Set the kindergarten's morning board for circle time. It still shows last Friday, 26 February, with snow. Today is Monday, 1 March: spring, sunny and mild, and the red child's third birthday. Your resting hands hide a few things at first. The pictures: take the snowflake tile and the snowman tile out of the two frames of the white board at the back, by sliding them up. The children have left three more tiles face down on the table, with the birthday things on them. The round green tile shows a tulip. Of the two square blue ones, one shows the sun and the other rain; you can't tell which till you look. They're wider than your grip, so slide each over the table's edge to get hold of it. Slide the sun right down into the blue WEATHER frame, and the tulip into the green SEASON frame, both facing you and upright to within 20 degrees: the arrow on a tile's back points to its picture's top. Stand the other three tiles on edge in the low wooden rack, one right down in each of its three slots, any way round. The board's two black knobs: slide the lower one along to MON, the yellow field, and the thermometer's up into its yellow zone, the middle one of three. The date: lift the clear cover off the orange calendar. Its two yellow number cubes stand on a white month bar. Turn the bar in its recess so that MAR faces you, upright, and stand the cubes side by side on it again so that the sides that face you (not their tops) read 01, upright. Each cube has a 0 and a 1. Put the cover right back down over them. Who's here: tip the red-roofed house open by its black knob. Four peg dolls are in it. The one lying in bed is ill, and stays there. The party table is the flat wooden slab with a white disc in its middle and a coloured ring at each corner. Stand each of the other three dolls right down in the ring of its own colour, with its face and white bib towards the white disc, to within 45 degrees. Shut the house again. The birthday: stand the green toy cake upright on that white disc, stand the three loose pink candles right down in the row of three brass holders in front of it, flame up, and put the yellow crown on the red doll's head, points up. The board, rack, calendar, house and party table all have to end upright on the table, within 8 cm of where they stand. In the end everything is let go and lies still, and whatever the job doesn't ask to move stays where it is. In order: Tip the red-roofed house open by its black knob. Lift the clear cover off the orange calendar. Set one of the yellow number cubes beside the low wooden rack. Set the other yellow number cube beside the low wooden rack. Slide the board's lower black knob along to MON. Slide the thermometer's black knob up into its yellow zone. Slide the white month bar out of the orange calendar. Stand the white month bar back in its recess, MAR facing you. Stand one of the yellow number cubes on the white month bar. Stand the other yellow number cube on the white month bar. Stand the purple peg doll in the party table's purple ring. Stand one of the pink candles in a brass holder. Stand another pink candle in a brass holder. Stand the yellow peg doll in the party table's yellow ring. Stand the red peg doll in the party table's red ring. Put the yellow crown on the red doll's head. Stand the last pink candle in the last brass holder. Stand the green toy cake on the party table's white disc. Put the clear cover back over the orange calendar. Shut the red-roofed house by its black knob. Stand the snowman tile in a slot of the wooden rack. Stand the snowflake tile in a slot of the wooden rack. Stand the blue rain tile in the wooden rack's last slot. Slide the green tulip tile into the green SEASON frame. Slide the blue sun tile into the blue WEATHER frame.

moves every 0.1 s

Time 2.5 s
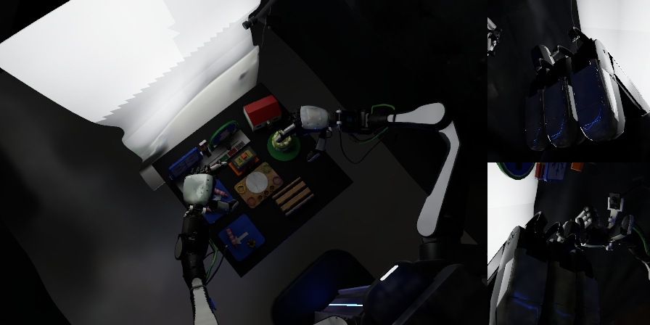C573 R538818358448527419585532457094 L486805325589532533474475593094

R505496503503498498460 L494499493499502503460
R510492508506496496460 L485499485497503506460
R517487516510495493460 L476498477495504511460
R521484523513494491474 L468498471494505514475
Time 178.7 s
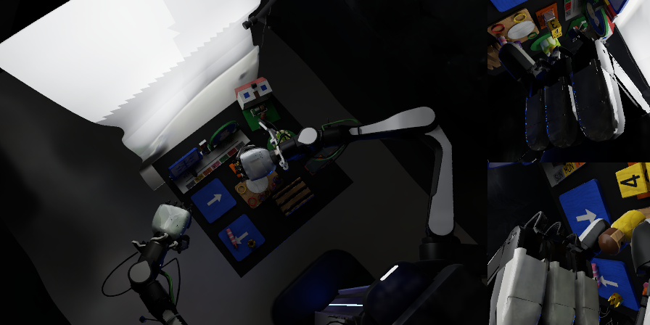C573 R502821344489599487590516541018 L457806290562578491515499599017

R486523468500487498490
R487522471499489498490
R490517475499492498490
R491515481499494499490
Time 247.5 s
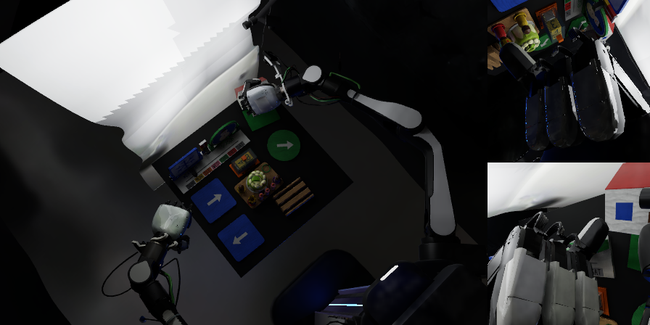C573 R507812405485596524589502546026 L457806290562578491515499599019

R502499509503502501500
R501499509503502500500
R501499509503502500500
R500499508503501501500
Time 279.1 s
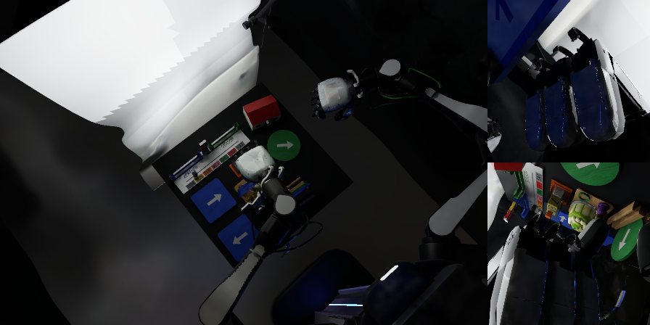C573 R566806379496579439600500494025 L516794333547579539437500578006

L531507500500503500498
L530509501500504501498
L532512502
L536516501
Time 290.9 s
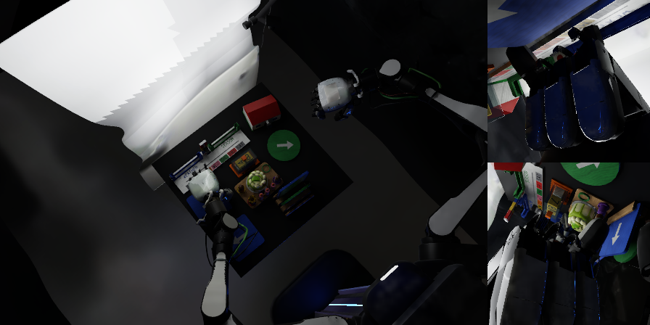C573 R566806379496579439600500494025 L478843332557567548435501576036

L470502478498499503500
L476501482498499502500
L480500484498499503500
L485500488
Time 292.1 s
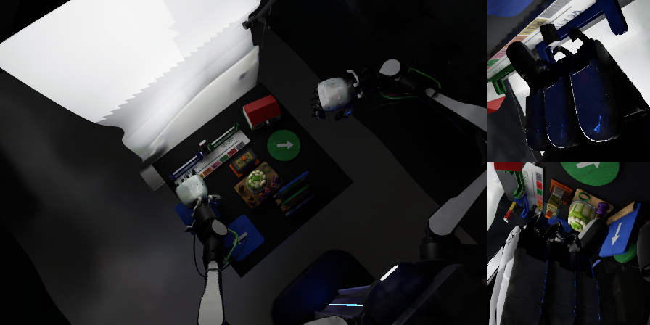C573 R566806379496579439600500494025 L470837326554569548434500575036

hold
hold
L496495497501497498492
L492491496501493496492
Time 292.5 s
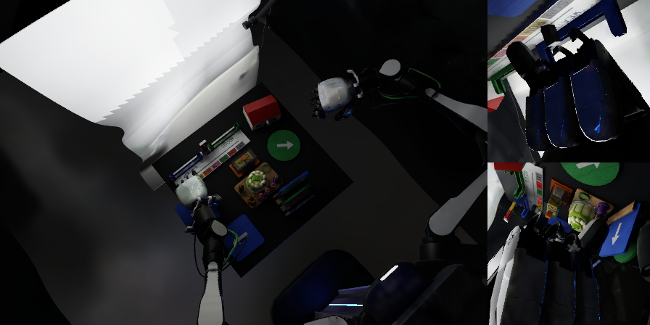C573 R566806379496579439600500494025 L469836326554568549432501573035

L489485497502488493500
L489480500503485490500
L490480503504484488500
L491481506504484487500
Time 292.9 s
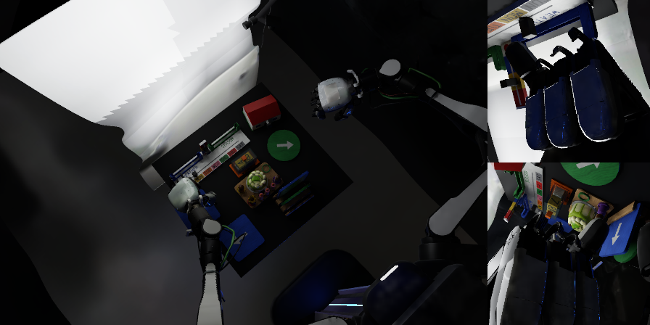C573 R566806379496579439600500494025 L466830326553559562420510559032

L495485510503486486500
L498486514503486485500
L495488514503486485500
L494490514503486485500
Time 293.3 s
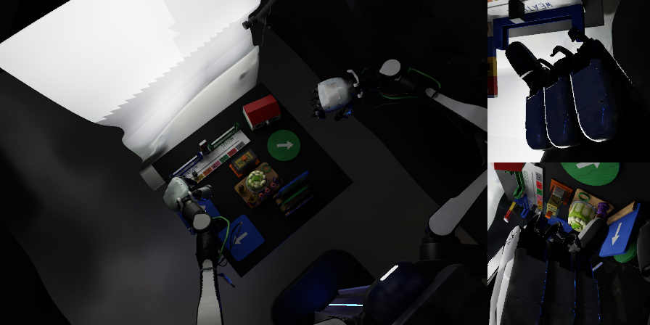C573 R566806379496579439600500494025 L464825329550546573413526543032

L492492513502487485500
L490493512501487485500
L488494511501486484500
L487495510501486484500
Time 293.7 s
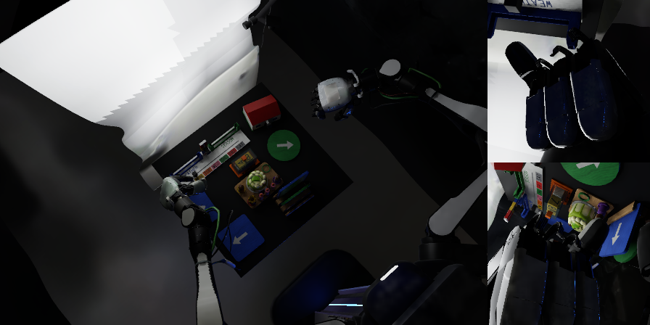C573 R566806379496579439600500494025 L460823333545535582415545527032

L485496509501487485500
L484497508501487485500
L483498506502486484500
L482499504502487484500
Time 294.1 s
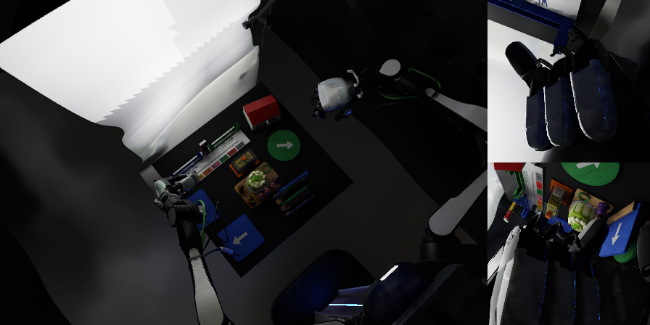C573 R566806379496579439600500494025 L455822334537524590424563514032

L480500501501487484500
L478501499501486484500
L477501497503486485500
L477500496504487485500
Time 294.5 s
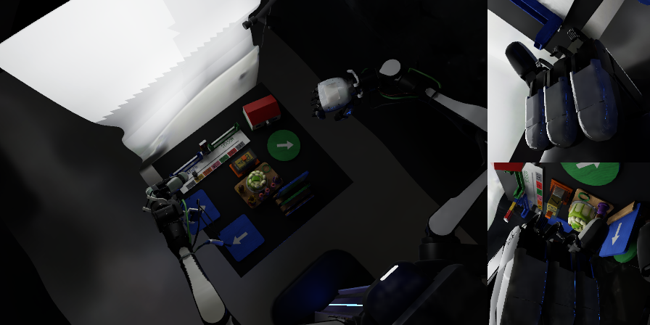C573 R566806379496579439600500494025 L447821334525514596438579505032

L475502491504487485500
L472502489504486485500
L471505482504487485500
L471507477505487486500
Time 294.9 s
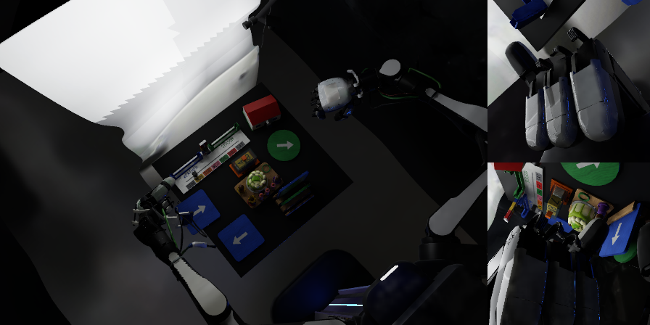C573 R566806379496579439600500494025 L438822329511502599457590503032

L474510470504488489500
L479512465502491491500
L483512466500494493500
L490514466499496493500
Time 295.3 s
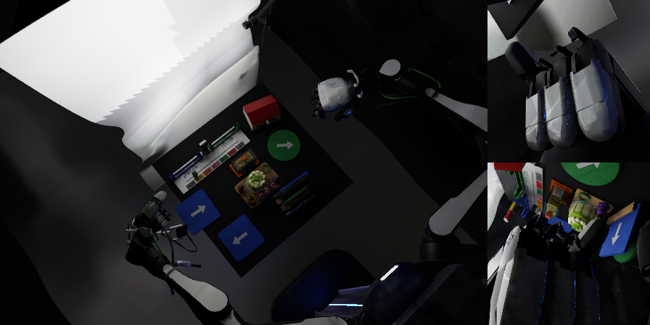C573 R566806379496579439600500494025 L433826318502498600469595503032

L497517465499497493500
L504521464498499493500
L509521465497500493500
L513521467496500492500
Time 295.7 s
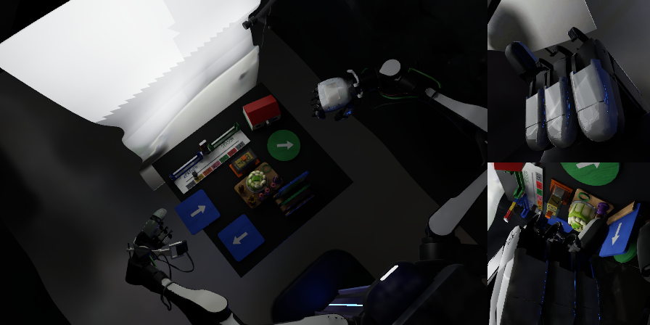C573 R566806379496579439600500494025 L434833306501499600478598501032

L516521468496501492500
L511514479497501495500
L514513482499501494500
L517512484500500493500
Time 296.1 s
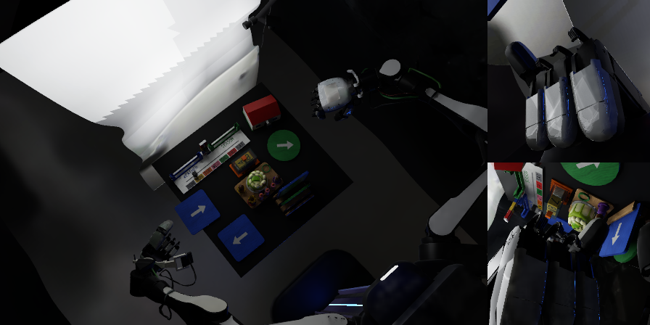C573 R566806379496579439600500494025 L439839298502500600486599500032

L519516482498500492500
L518513485499501493500
L511509490500501496500
L511508494500500496500
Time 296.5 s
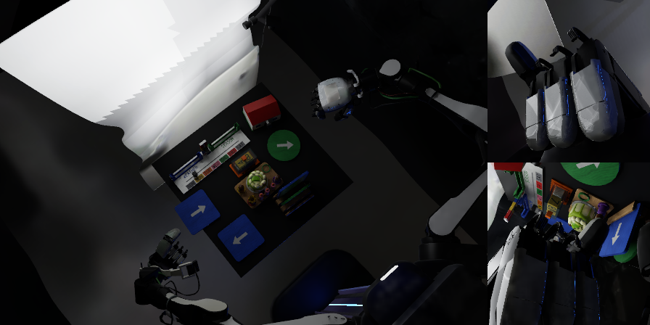C573 R566806379496579439600500494025 L444842293502501600493600500032

L511506497500500496500
L511506498500501496500
L509505498500501497500
L509505499
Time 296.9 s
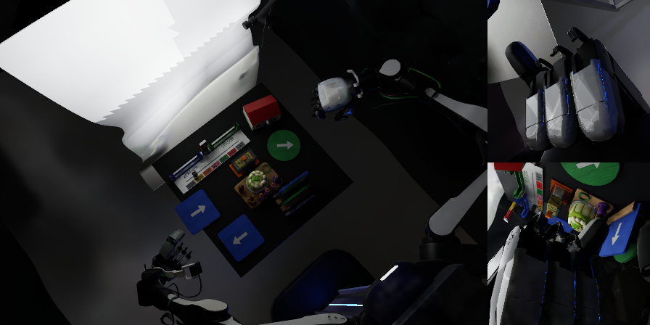C573 R566806379496579439600500494025 L448844292503500600497600500032

L509505499500500497500
L510505498500500497500
L507504498500500498500
L505503499
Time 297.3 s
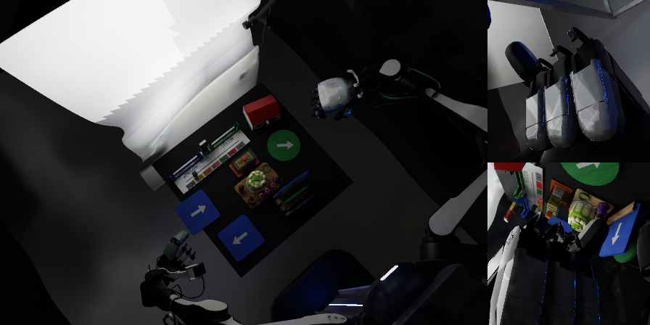C573 R566806379496579439600500494025 L450845291503500600500600500032

L502501500
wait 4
L500498502
L500496505500500501500
L505497508
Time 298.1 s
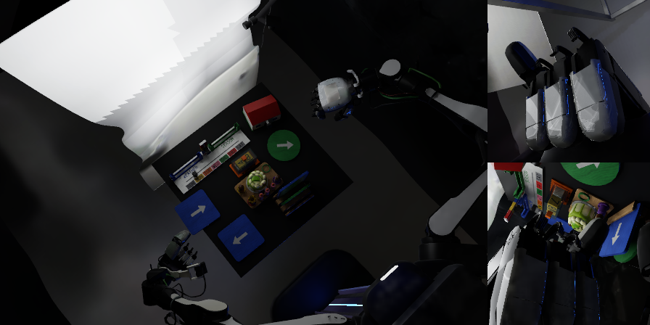C573 R566806379496579439600500494025 L452846292503500600500600500032

L508497510
L508497508
L506497506
L505498505
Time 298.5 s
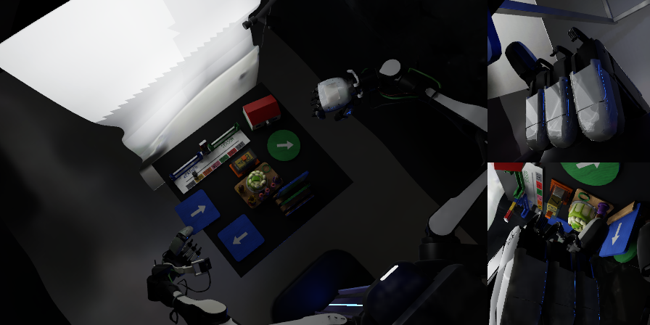C573 R566806379496579439600500494025 L455845295503500600500600500032

L504498505501501500500
L505498505
L504499505
L504499504
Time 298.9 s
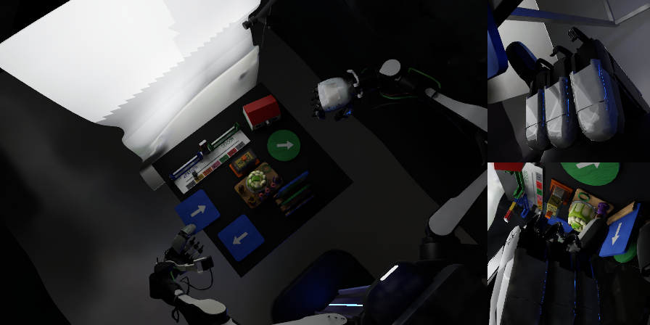C573 R566806379496579439600500494025 L457845297504499600501600500032

L502499503
L500498501500500501470
L499498500500500501470
L498498500500499500484
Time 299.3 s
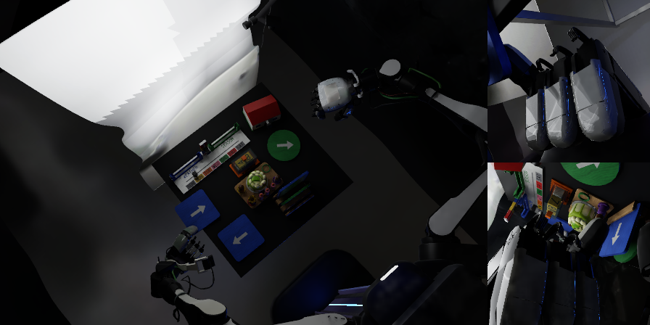C573 R566806379496579439600500494025 L458845297505500600500600500006

L498499500
hold
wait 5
L500497499
L500494498
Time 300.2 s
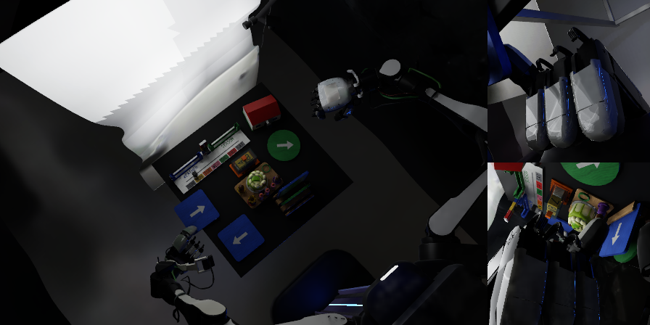C573 R566806379496579439600500494025 L457845297504500600500600500006

L505485498500501498498
L510477499501502496498
L517471504502504492498
L522470507502504489498
